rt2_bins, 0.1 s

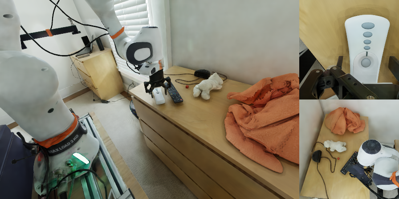R 447 45 20, 0 0 -100, 88 -48 0, 76. Camera 120 -399 427, 40 68 -61, 79 -60 -15

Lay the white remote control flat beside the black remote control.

0 128 128 138 128 128 128 33
